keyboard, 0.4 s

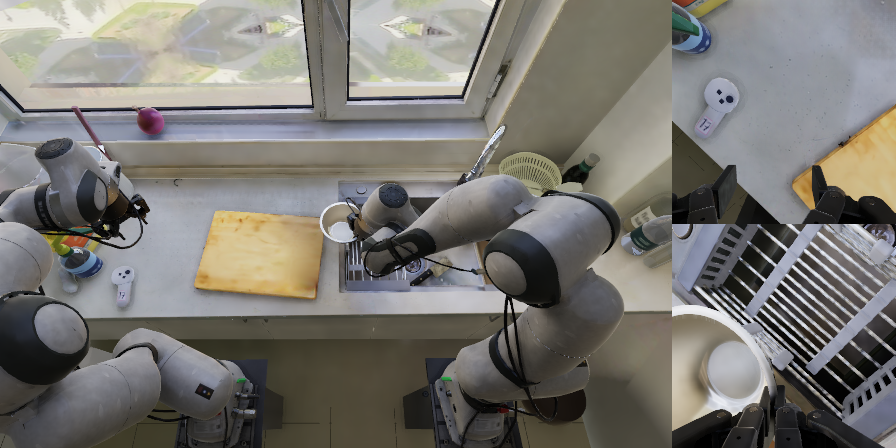R 64 1060 534, -19 97 17, 62 25 -74, 8. L -574 912 487, -4 100 1, 70 2 71, 66. Camera 1387, 0 88 48, 100 0 0

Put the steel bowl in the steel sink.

R> d109 f1 w5 e5 x8
